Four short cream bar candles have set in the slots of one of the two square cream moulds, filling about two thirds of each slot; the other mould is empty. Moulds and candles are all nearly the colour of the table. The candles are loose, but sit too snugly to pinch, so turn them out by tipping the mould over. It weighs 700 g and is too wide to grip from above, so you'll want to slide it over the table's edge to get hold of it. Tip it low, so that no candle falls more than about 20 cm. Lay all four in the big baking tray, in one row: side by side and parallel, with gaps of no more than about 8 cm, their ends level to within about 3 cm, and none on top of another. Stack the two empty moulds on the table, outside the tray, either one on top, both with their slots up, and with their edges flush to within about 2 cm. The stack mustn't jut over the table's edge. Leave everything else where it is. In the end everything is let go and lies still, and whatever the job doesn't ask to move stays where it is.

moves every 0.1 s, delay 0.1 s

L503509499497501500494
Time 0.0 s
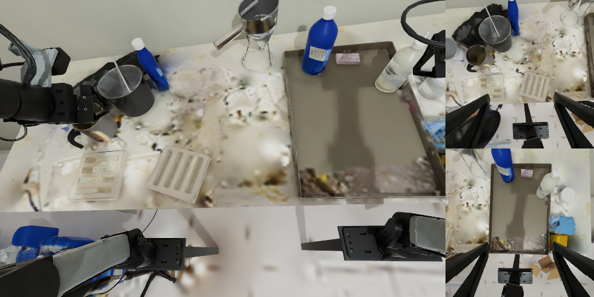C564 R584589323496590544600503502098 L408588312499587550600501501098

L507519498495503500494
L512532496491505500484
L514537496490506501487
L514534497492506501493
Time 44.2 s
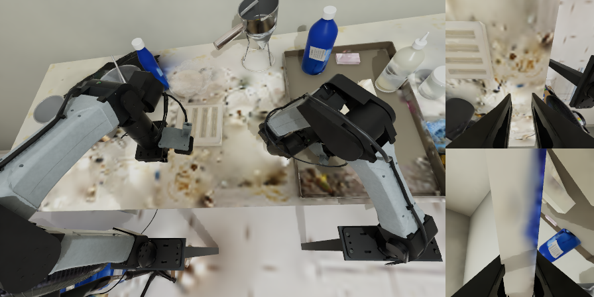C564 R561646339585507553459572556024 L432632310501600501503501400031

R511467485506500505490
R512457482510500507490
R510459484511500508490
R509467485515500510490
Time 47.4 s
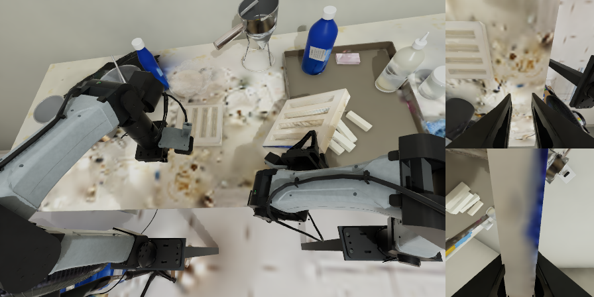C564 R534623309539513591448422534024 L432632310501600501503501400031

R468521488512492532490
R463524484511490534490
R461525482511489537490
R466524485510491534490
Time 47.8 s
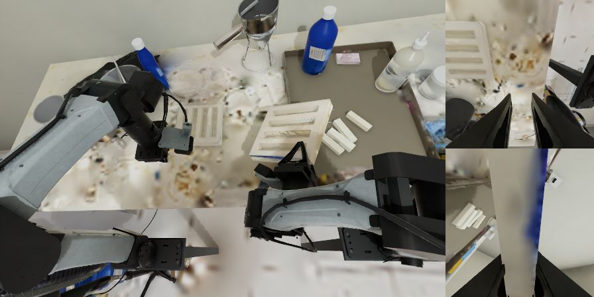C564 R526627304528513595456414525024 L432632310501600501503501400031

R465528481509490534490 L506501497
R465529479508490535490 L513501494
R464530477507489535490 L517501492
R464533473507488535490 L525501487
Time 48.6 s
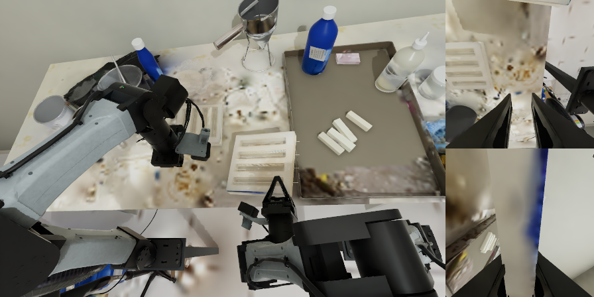C564 R512643288503510600472405510024 L446632305501600501498501400031

R481527475501493527490 L530501483500496500500
R480534470501492526490 L537502480500496500500
R486528476500494523490 L528502486500496500500
R490525482499496522490 L528502489500494500500
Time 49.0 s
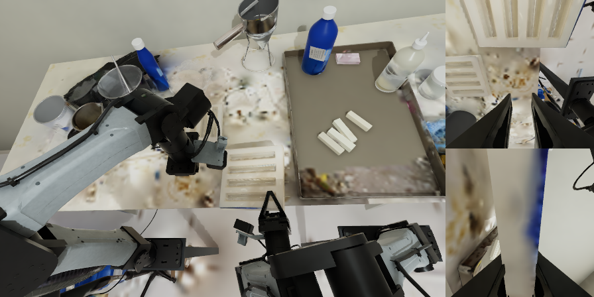C564 R507651280492507599480402505024 L455633299501600501497501400031

R494523488499498520490 L532501489500494499500
R497527490499499518490 L541500486501496499500
R500523492499500515490 L532500489501497499500
R501523493499500514490 L531505491500495499500
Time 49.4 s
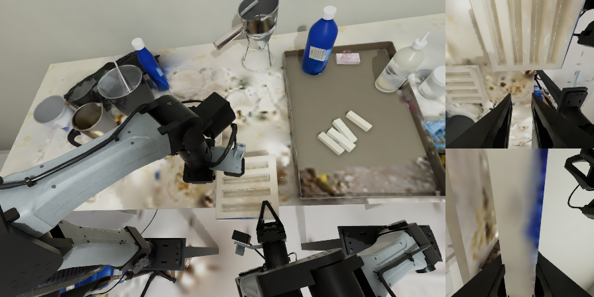C564 R505657277488506599486401504024 L465633295501600501498501400031

R500524495498501514490 L532509490500495499500
R501527496498502513490 L536512489500496499500
R503532497498502512490 L537520489
R505535498498503513490 L534526493501496498500
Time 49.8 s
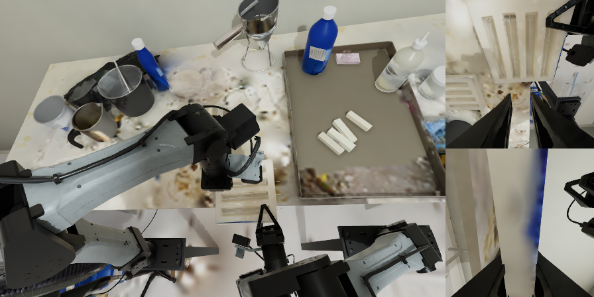C564 R504663277487505599485401503024 L475638291500600500500500400031

R505532498498503514490 L527523496501496498500
R506529498498503515490 L522525498501497499500
R506525499497503515490 L516526498
R507523499497503515490 L512528498
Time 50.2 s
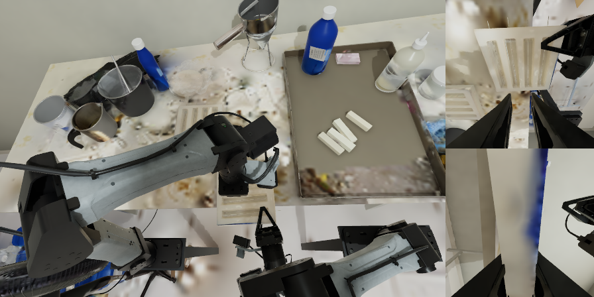C564 R503669277485504599485401501024 L481644291501600501501501400031

R508521499497504515490 L509527498
R508520499497505515490 L507520498
R509517499496505515490 L506517499
R509515499497505513490 L505515498
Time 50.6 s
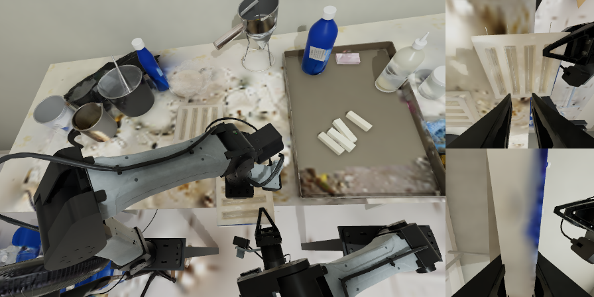C564 R503671276485503599488401501024 L483649291501600501502501400031

R510514500497504512490 L504516497
R510514500497504512490 L503517496
R510513500497504512490 L502517496
R510513500497504512490 L502516497
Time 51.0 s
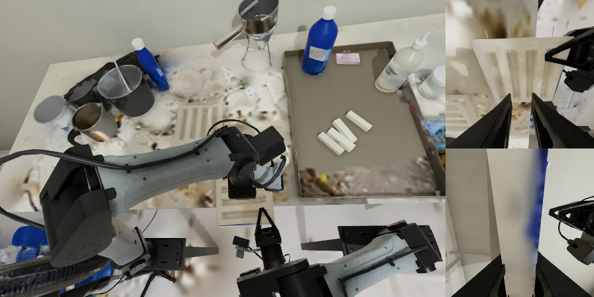C564 R503671276485503599488401501024 L484652291501600502502502400031

R509513500497504511490 L502514497
R509511500497504510490 L501511497
R508509499497504508490 L500509496
R507506500498504505490 L498507496
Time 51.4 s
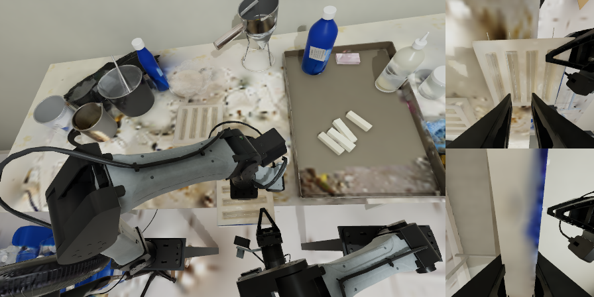C564 R503673276485504599497400503024 L485654291502600502502502400031

R506504500499503502490 L498507495
R505502501 L498506496
R505502501 L499504498
R504502501
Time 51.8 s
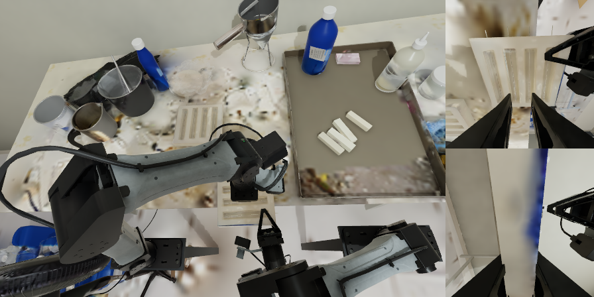C564 R504674276485504599499400504024 L485656290500600501502501400031

R504502501
R504501501
R503501501
R503501501
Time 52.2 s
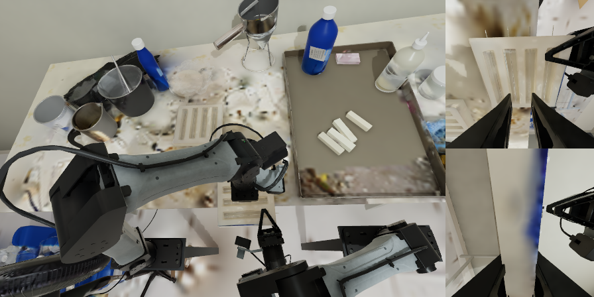C564 R504674276485504599499400504024 L485656290501600501503501400031

R503501501
R503501501
R503501501
R503501500
R503501500
R503501500
R503501501
R502501501
R502501500
R502501500
R502501500
R502501501
R502501500
R502501500 L498509499500499500500
R502501500 L497517498
R502501500 L497523497
R502501500 L500523499500498499500
R502501500 L503520501
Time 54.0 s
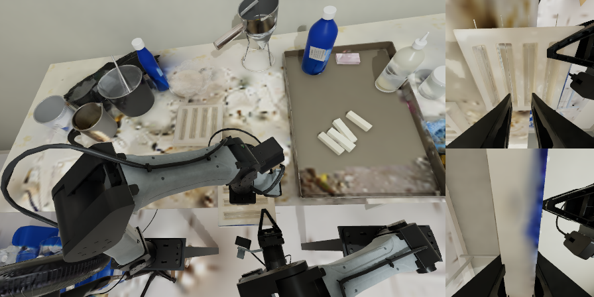C564 R504674276485504599499400504024 L482662288498600500503500400031

L505517502501499497500
L506511502501499497500
L505510501
L505509501
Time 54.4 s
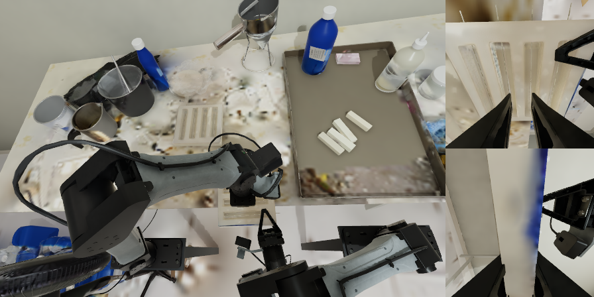C564 R504674276485504599499400504024 L483667289500600501504501400031

L503511501
L503508500
L502508500
L503507500
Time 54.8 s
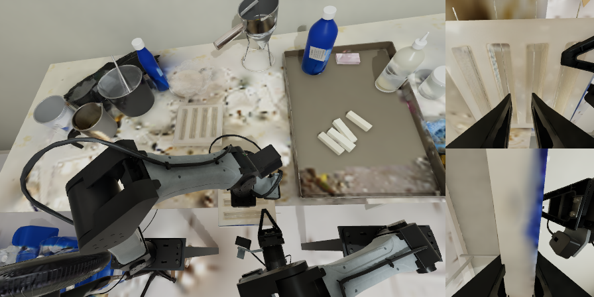C564 R504674276486504599498400504024 L483669289500600501504501400031

L502509500
L502509500
L501506499
L501503500
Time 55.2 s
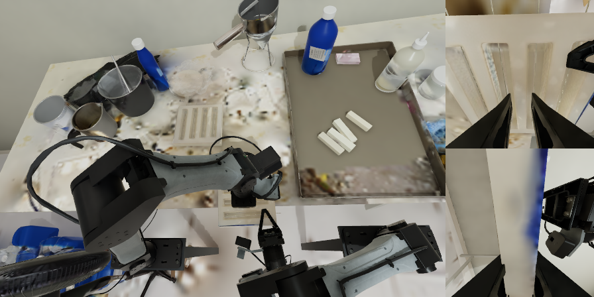C564 R504674276486504599498400504024 L483671289500600501504501400031

L502501500
hold
hold
R500500500500501500540 L501501499500499500468
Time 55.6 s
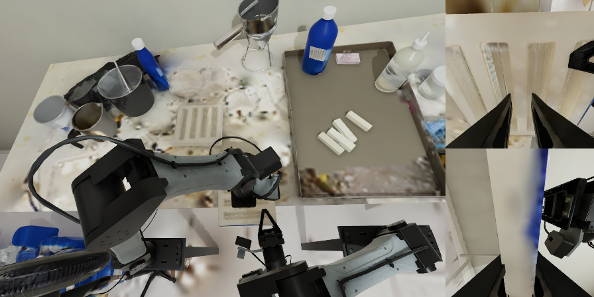C564 R504674276486504599498400504024 L483671289501600501504501400031

R500500500500501500540 L501501499500499500468
R498499500500499500537 L501500499500500500485
R482495499501490501509 L501499499500501500485
R475493499502486502500 L501499499500501500485
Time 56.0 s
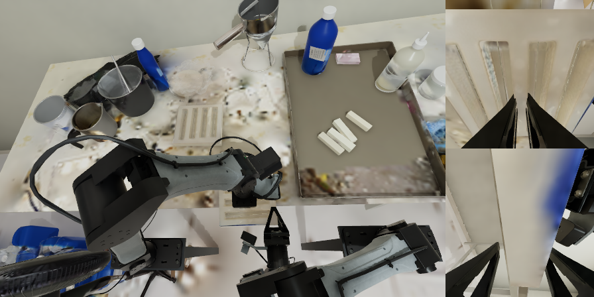C564 R511676276500507600497400507069 L484672289501600502505501400015

R474492499502485502500
R474492499502486502500
R476492499502487502500
R478490488501488501508 L501490501
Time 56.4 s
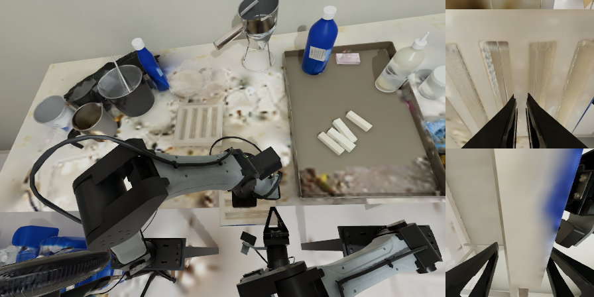C564 R510676276496506600497400506069 L484672289501600502505501400015

R480489478500490501508 L500482502
R484483466498492501516 L499474507500499500490
R487479458497493500512 L498467513500497500490
R492480466497496499507 L499467514501496499490
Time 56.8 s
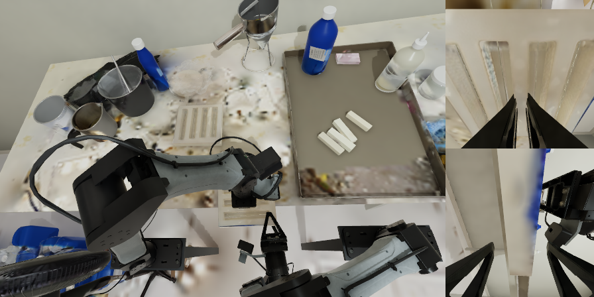C564 R506673268490508599500400508087 L482670288497600500505500400015

R497464480494498500500 L497457529502491496490
R502448492491499500500 L493447542503486495490
R507434503486499504500 L488438555504480494490
R507433507483498508500 L485435560505477494490
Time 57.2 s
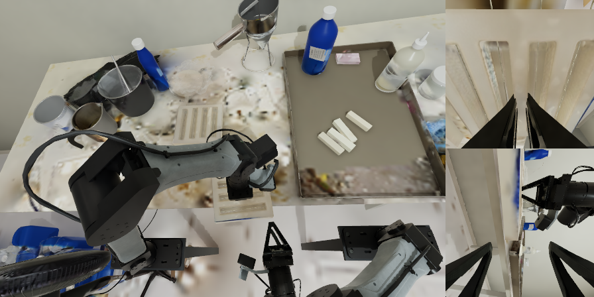C564 R508658263490518598502402518088 L478663297496600497517498401015

R512451515484497510500 L483446552505476495490
R516467520486497510500 L481458542504477497490
R512484518490497508500 L483469528503481498490
R511487518490497510500 L484474526502481498490
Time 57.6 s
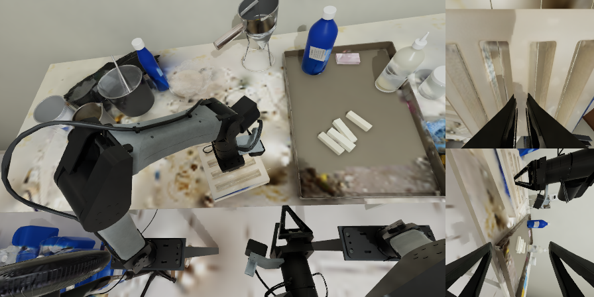C564 R515643269489535593514408536088 L472655309498600499539500408015

R511487520489498514500 L485476531503479497490
R509488518491498513500 L489477531504481497490
R509485520490499514500 L488480535504479497490
R509485521490499514500 L487483535504478497490
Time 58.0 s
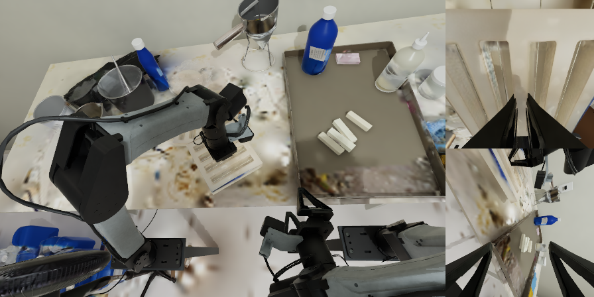C564 R521638276486547587525417549088 L467652315498600499555500416015

R509486519492499512500 L488484530503481498490
R509484521491500512500 L486483533504479498490
R510485523490501511500 L485481535504478498490
R509488521492501510500 L488481532504481497490
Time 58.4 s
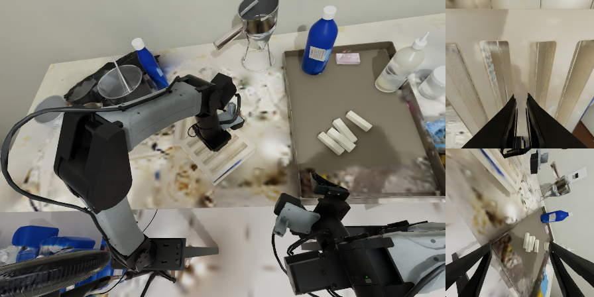C564 R528634283484558580538429559088 L463652322497600498570500428015

R511488522491501510500 L486481535504479497490
R511491524489501509500 L484481536504477498490
R508493522491501508500 L487482530504480498490
R508493523489501509494 L485481532504479498490
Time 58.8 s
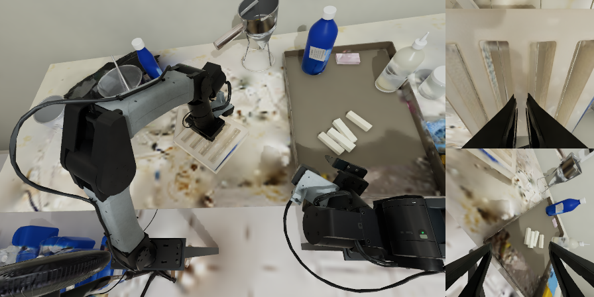C564 R537631292485567573551442563088 L459652330497600498583501444015

R507496524487500509494 L483480533504477498490
R505496523490501508500 L486480531504481498490
R503495525490499509494 L484481534505479498490
R500492528489498511494 L482480534504478499490
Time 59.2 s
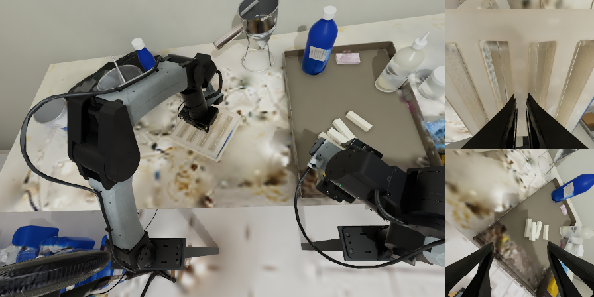C564 R545634298488580559558457569079 L454651338497600498592502462015

R500488530492501511500 L485480529504480499490
R498488534493500511492 L483480530504479499490
R498494536492499510492 L481479530504479499490
R502494536494501508500 L483479526504481499490
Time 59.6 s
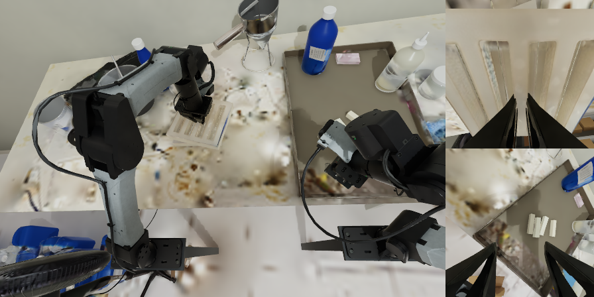C564 R550635304487587547566472570071 L451651344497600497597502477015

R504494539495502507492 L485482525504483499490
R505495541494502506492 L486484520504485499490
R507494540496503505495 L489484517503488499490
R512498541494505503491 L491490515504490499490
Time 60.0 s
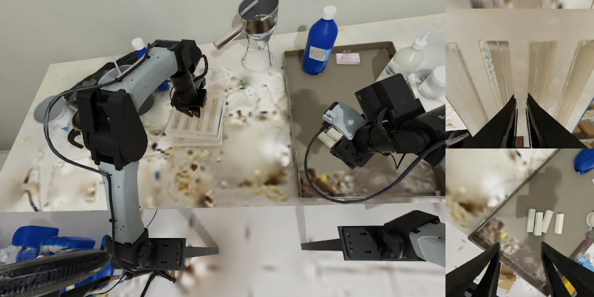C564 R555637313487593533573486567063 L448652349497600497600503491015

R515502540493506502492 L491495514504492499490
R514502538494505501500 L493495512505493499490
R518504539493507499492 L494499512505495498490
R519505538491507498492 L495502511506496498490
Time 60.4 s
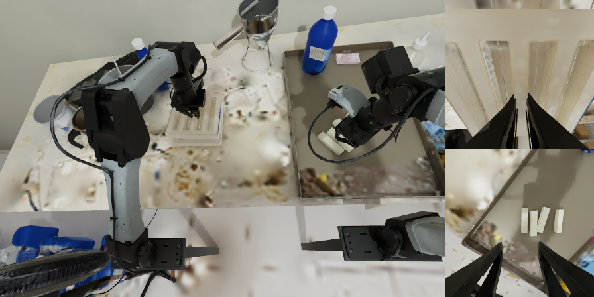C564 R560640321488597522578496562052 L448655350497600496600503495015

R518505537492507497495 L495502509505496499490
R522507537491508496491 L495497509505496499490
R524509535490509495492 L496491511505497499490
R523508533491508494500 L496487512506497498490
